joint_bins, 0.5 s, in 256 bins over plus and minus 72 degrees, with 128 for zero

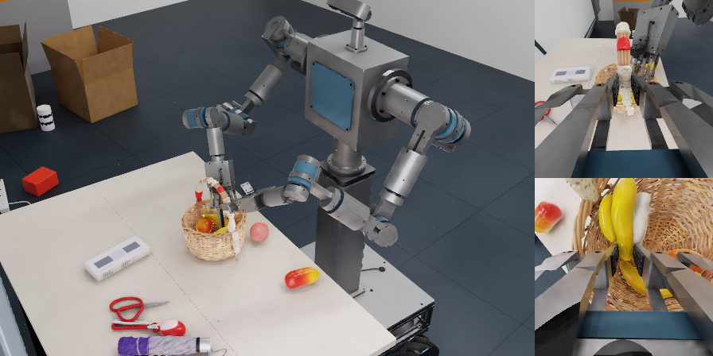R joints 143 -95 -110 -71 37 100 -8, 488 3 71, 16 46 -87, 66 -71 -25, 22. L joints -125 -86 111 -99 -62 91 40, 515 68 211, 9 -81 -58, -99 -11 0, 18. Camera 1204 1305 1275, -46 -69 -56, -83 56 0

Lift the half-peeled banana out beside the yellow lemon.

122 137 136 94 136 138 129 0 128 128 128 128 128 128 128 0
